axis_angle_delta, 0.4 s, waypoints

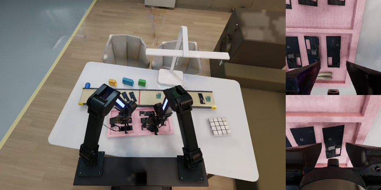R 268 -52 18, -3 42 -91, -100 -10 -1, 46. L 254 115 64, -1 8 -100, -99 -13 0, 52. Camera -151 -13 1073, 55 2 -84, 4 -100 0

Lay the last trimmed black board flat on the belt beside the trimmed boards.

right position: 0.8 -1.7 3.6; rotation: 0.21 -0.08 -0.98 3.7; gripper: 4.6
left position: 0.1 0.0 -0.9; rotation: -0.32 -0.95 0.02 0.2; gripper: 5.2
